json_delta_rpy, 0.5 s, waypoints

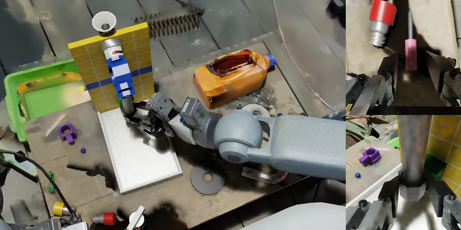R 487 -25 91, 66 56 -50, 65 -76 0, 34. L 254 170 21, -4 -42 -91, -99 12 0, 33. Camera 100 30 984, 35 -15 -92, -39 -92 0

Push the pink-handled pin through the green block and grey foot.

{"right": {"position": {"x": 0.0, "y": 0.0, "z": -0.1}, "grip": 0.00}, "left": {"position": {"x": 0.7, "y": 0.0, "z": -3.8}, "rotation": {"roll": 0.4, "pitch": -0.2, "yaw": 0.4}, "grip": 0.00}}
